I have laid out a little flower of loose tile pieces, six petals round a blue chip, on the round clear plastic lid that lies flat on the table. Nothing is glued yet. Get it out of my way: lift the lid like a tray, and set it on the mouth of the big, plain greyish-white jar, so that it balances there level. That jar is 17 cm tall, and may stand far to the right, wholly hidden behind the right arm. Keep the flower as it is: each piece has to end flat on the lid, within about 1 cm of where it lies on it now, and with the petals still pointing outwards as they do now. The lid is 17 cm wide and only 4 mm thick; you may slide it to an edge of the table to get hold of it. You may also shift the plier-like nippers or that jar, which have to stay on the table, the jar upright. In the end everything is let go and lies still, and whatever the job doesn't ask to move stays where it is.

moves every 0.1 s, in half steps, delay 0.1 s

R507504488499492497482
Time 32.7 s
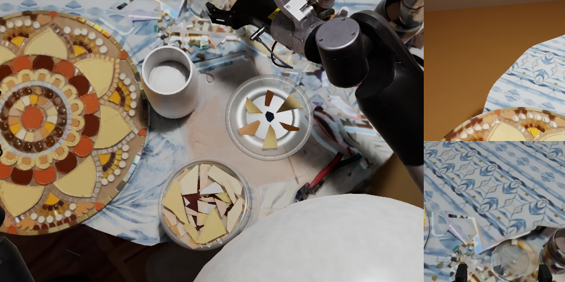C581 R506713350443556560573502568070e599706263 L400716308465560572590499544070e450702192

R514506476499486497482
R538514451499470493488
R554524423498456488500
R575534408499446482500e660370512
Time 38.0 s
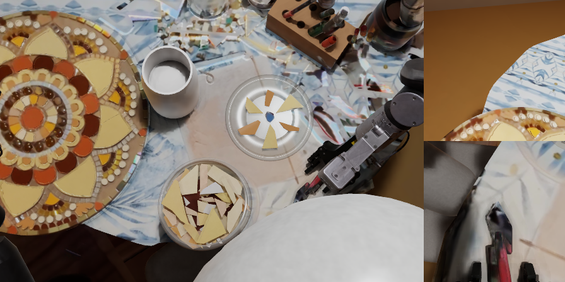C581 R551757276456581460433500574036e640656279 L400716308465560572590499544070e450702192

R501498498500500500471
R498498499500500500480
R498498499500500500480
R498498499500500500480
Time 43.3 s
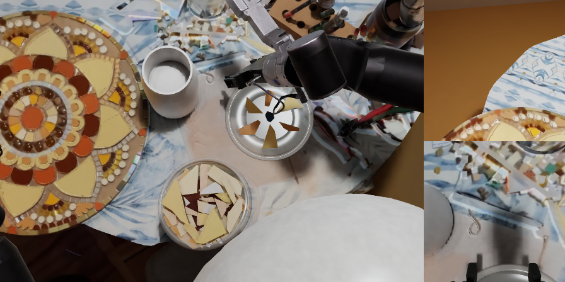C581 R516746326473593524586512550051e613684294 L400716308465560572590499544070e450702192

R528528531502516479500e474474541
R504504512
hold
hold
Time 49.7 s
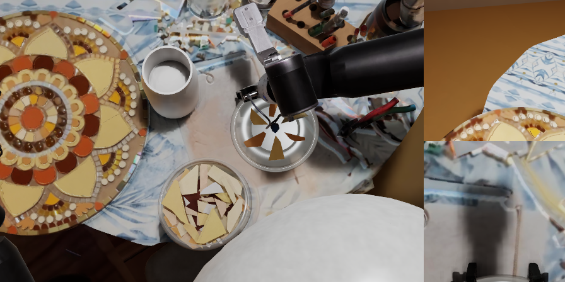C581 R523758321490596525593500538052e604667313 L400716308465560572590499544070e450702192

R508504490
R508504490
R508504492
R508504492
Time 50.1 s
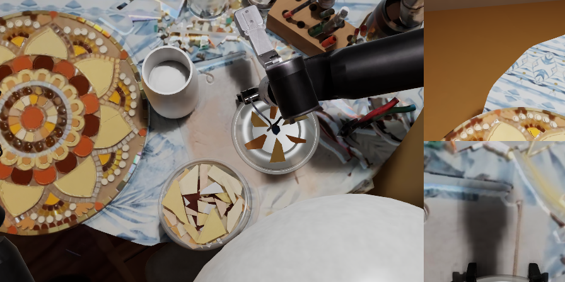C581 R523758320490596525593500538052e604667313 L400716308465560572590499544070e450702192

R508504490
R508504490e500486506
R508504490e499484508
R508502490
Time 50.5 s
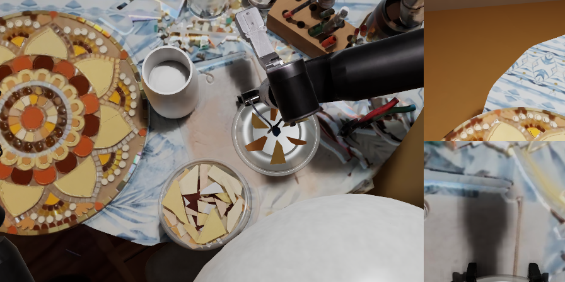C581 R523758319490596525593500538052e604666314 L400716308465560572590499544070e450702192

R508504490
R508504492
R508504490
R508504490
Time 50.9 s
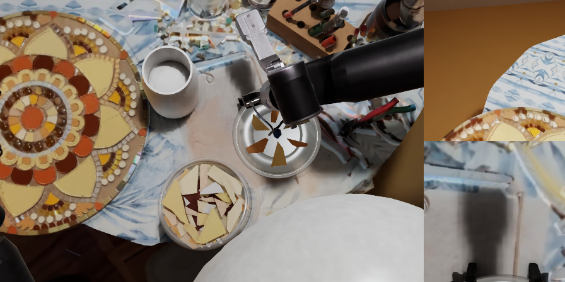C581 R524758318490596525593500538052e604665314 L400716308465560572590499544070e450702192

R508504490
R508504490e500488506
R508504490e500486506
R508502490
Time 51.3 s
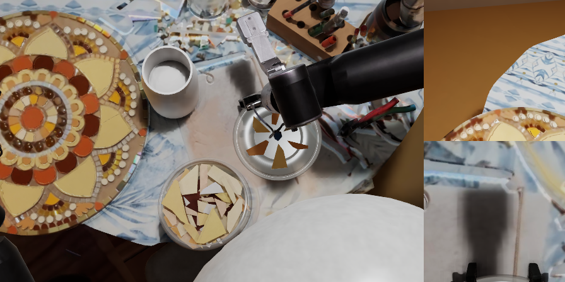C581 R524758317490596525593500538052e603664314 L400716308465560572590499544070e450702192

R508504492
R506504496
R506504496
R506504496
R506504496
R506504496
R506504496
R506504496
R506502496
R507502494
R508502492
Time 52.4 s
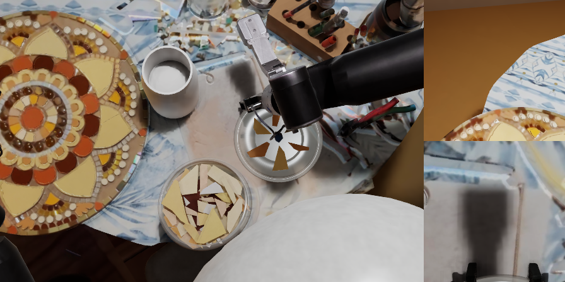C581 R524758316490596525592500538052e603664315 L400716308465560572590499544070e450702192

R507502494
R507502494
R507502494
R507502494e498488506
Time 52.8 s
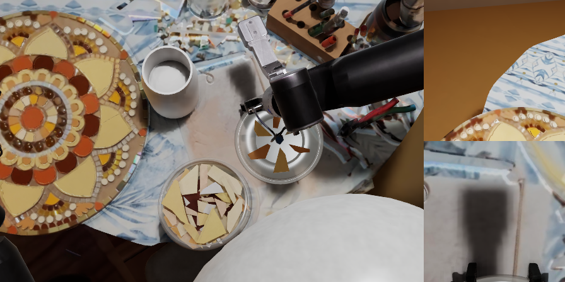C581 R525758315490596525592500538052e603663315 L400716308465560572590499544070e450702192

R507502494e498488506
R507502494
R505502493
R505502493
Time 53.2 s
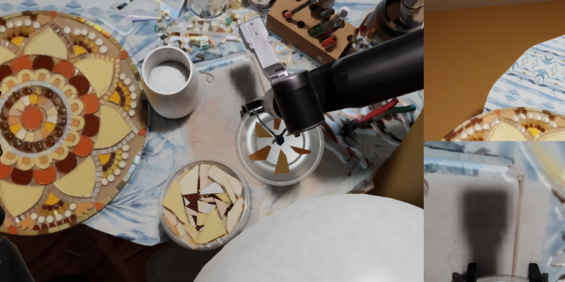C581 R525758315490596525593500538052e603662316 L400716308465560572590499544070e450702192

R505502493
R505502493
R505502493
R505502493e498490506
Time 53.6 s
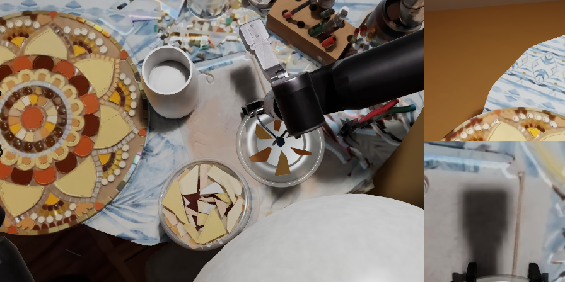C581 R525758314490596525593500538052e603662316 L400716308465560572590499544070e450702192

R505502493e498488506
R505502493
R505502493
R503502493
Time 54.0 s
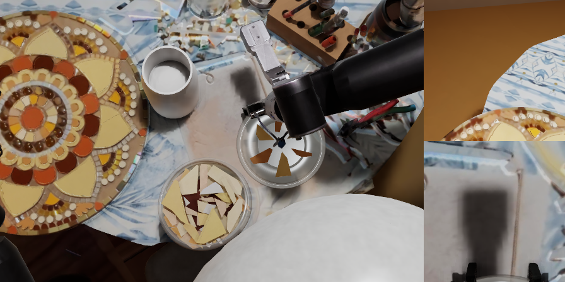C581 R526758313490596525593500538052e602661316 L400716308465560572590499544070e450702192

R503502493
R505502493
R506502492
R506502492
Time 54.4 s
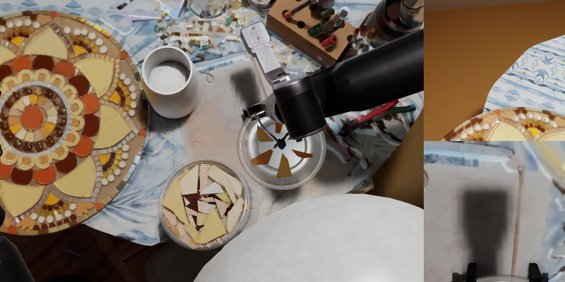C581 R526758313490596525593500538052e602661316 L400716308465560572590499544070e450702192

R505502493e496490505
R505502493e495488507
R505502493
R505502493
